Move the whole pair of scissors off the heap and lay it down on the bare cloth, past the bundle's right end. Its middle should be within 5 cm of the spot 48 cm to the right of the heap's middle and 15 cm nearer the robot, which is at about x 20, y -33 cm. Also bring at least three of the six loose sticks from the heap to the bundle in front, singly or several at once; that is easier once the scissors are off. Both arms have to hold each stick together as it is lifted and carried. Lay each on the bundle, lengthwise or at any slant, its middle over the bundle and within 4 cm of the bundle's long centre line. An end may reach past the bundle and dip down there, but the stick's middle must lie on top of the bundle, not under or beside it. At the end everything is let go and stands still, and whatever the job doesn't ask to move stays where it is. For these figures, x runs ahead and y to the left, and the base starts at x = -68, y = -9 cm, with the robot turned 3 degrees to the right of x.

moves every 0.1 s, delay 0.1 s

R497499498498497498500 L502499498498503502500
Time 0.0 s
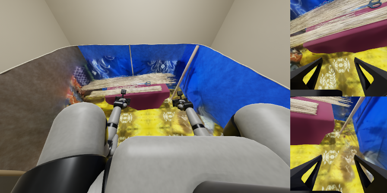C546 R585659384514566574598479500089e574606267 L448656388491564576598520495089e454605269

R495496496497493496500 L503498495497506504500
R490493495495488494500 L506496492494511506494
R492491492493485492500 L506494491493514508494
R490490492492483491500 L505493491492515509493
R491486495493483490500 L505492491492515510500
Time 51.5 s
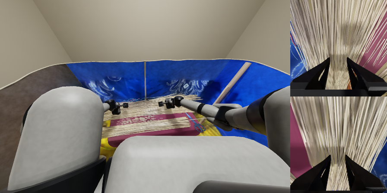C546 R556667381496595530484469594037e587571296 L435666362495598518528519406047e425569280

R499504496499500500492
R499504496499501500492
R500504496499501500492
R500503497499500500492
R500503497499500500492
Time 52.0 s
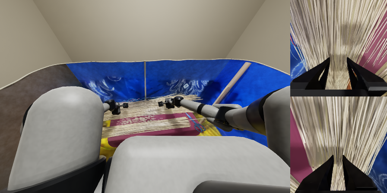C546 R556667381496595531485468594021e587572295 L434667362495598518528519406047e425569280

R501503497499500500492
R501503497499500500493
R501502498499500500495
R500502498499500500495
R500502498499500500495
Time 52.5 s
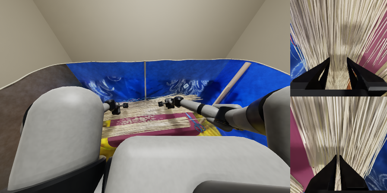C546 R555667381495595531485468594007e587572295 L434667362495598518528519406047e425569280

R501502498
R501502498
R501502498
R500502498499500500506
R500501499
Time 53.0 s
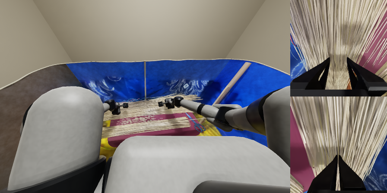C546 R556667380495595531485469594003e587572295 L434667362495598518528519406047e425569280

R501502498
R501502498
R501502499
hold
R501501499
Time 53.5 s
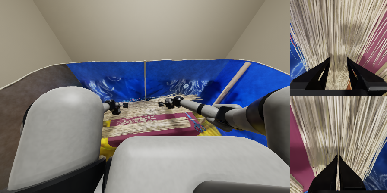C546 R556667380495595531485469594003e587572295 L434667362495598518528519406047e425569280

hold
R501501498
L500503498
L500506497
R498501499 L499507496
R498501499 L501505498
L500505498
L500506498
L500506497
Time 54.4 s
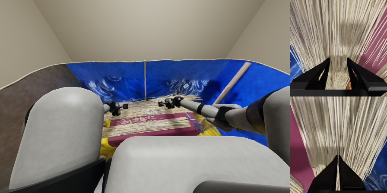C546 R556667380495595531485469594003e587572295 L435669360495598518528519406047e425570279

L500505497500501500495
L500505497500500500495
L500505497499500500492
L501505496499500500492
L501506495498500500492
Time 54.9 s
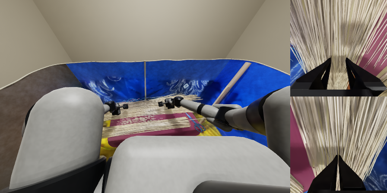C546 R556667380495595531485469594003e587572295 L434668361494598520527521406038e425570279

L501506495498500500492
L501506495498500499492
L501505494498500499492
L501506493498500499492
L502506493498500499492
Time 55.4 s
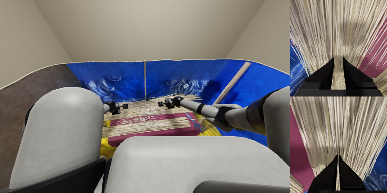C546 R556667380495595531485469594003e587572295 L434668362494598521527522406022e425570279

L502506493498500499492
L502506493498500499493
L502505494498500500494
L502505494498500500495
L501505494498500500495
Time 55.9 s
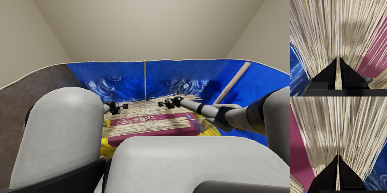C546 R556667380495595531485469594003e587572295 L434668362494598520527521406008e425570279

L501504495499500500495
L501504495
L501504495
L502504495
L502504495499500500506
L502504495
L503504495
L502504495
L502504495
L503504495
L503504495
L503504495
R500495499 L502499496
R500490499 L501494497
R496482490 L498484489
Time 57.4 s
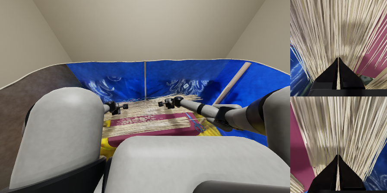C546 R556667379496595529485470594003e588571295 L434669361494598519526520406002e424569279

R495473487 L495473486
R494473482 L494469484
R497476480503500500500 L494471481503500501500
R498483483503500500500 L496477485503500501500
R500489479 L499486481
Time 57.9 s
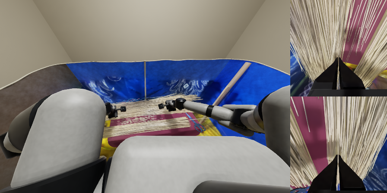C546 R554660367495596527485472595003e597567290 L432661347494599515527516405002e416561272

R503491475503500500500 L502489478503500500500
R503494470 L503491474
R503496470 L502492474503500501500
R503495471 L503492475504500501500
R503495473 L503492477503500501500
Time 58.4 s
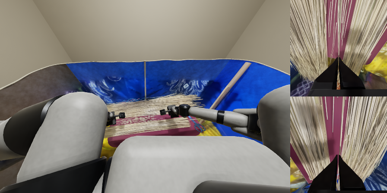C546 R555659351496596528485472595003e604563283 L434660331495599516527517405002e412553265

R502495483 L501492488
R501496490 L500495494503500501500
R500497493503499501500 L501497495504500501500
R500499491 L500498495503500501500
R501500492 L500498497
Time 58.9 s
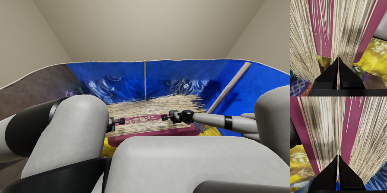C546 R557661340495596528485472595003e608561278 L436661320495599516527517405002e410550261

R500497497503500500500 L499496502503500501500
R499495501503500500500 L499494504504500501500
R499497503503500500500 L499496508504500501500
R499500504503500500500 L500499510503501501500
R500502505503500500500 L500500511503501501500
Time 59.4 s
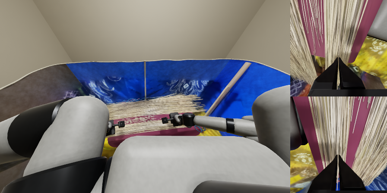C546 R557663336495596527485472595003e609562277 L436663316495599515528516405002e410550260

R500503506 L501501511503501501500
R500500508 L499498512504500501500
R499496509503499500500 L498495512504500501500
R498493510503499500500 L498494513504501501500
R498493511504499500500 L497493514504501501500
